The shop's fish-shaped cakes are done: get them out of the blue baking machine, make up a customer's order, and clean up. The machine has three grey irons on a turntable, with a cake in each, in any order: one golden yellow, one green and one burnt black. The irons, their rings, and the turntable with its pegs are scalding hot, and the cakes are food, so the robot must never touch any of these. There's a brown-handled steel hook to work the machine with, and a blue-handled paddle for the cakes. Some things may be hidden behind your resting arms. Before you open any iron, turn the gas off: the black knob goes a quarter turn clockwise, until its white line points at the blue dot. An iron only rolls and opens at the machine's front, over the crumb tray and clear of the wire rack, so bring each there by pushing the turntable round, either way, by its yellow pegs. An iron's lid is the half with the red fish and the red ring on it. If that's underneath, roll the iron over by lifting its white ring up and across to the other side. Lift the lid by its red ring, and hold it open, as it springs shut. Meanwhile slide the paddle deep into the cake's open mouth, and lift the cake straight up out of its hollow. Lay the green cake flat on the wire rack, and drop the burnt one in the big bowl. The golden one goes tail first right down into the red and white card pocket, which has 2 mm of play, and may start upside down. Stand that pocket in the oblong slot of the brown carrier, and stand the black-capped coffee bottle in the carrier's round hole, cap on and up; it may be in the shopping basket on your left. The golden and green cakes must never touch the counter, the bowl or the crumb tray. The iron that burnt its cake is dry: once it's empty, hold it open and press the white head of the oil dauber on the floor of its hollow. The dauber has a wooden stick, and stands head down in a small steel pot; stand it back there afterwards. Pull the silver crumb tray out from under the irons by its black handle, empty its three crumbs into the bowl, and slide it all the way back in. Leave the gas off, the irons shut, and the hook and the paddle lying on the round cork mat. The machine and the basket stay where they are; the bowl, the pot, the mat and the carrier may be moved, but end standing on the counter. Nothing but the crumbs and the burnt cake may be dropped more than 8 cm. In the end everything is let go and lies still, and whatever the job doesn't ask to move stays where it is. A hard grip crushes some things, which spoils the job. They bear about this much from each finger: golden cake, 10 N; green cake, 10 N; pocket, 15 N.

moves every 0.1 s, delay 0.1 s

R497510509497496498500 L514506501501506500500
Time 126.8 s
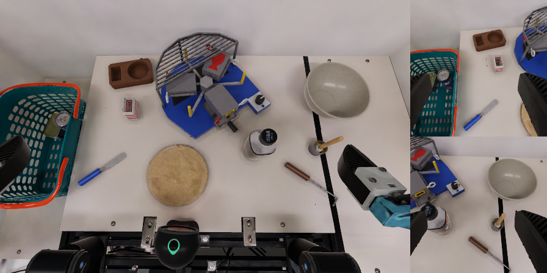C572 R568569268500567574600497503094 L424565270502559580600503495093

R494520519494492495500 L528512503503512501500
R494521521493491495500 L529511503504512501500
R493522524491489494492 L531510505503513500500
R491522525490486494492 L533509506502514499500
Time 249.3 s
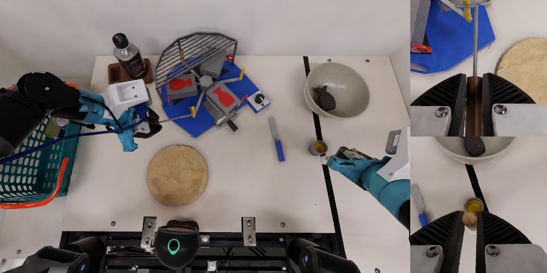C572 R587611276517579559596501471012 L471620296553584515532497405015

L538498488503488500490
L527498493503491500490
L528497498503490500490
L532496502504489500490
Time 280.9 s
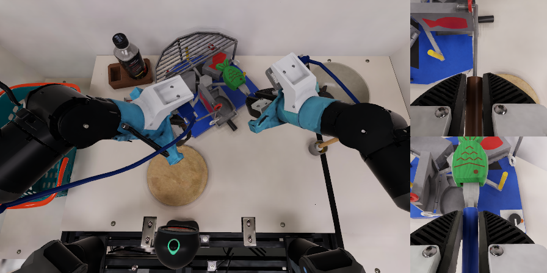C572 R531606311461573556582500558016 L489607289543587526553499415015

R487503524
R483505524
R479506527
R482506523
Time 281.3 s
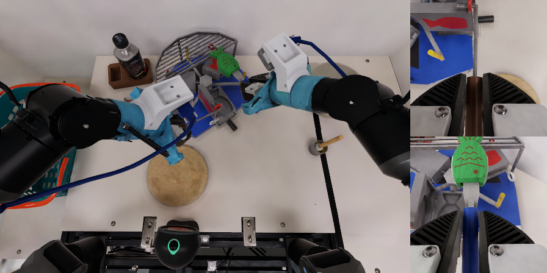C572 R527604320460573555581500558016 L489607289543587526553499415015

R481506525
R479507528
R482507523
R481507524
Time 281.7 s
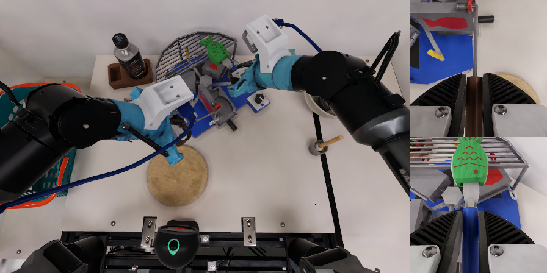C572 R520604329460573555581501558016 L489607289543587526553499415015

R479506528
R482506523
R484511520
R485516519
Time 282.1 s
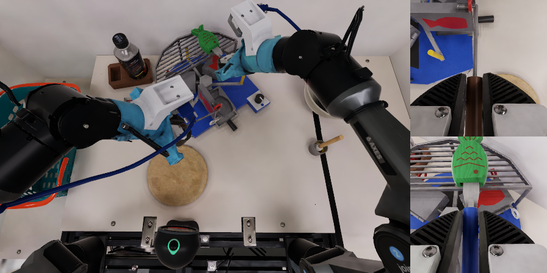C572 R515604338460573555581501558016 L489607289543587526553499415015

R489522514
R494526507
R497519503
R498512502
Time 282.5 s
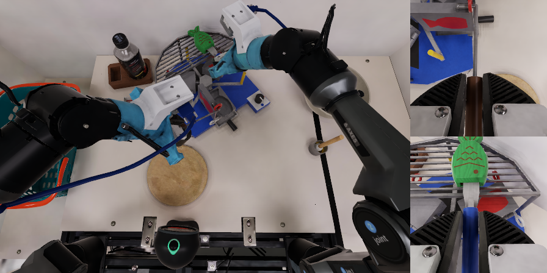C572 R512609341461575554581501558016 L489607289543587526553499415015

R497508501
R497507501
R503508492
R509508484
